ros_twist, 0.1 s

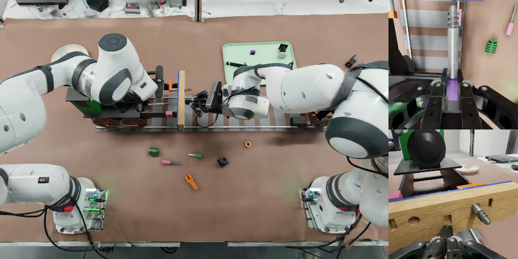R 383 56 123, 28 88 -38, 95 -30 1, 0. L 315 215 235, 1 -3 -100, -100 -4 -1, 13. Camera -92 21 1039, 35 1 -94, 0 -100 -1

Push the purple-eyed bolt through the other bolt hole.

right_twist: {linear: {x: 0.000, y: 0.000, z: 0.000}, angular: {x: 0.00, y: 0.00, z: 0.00}}
right_gripper: {position: 0.000}
left_twist: {linear: {x: 0.034, y: -0.018, z: -0.119}, angular: {x: 0.01, y: 0.02, z: 0.02}}
left_gripper: {position: 0.000}
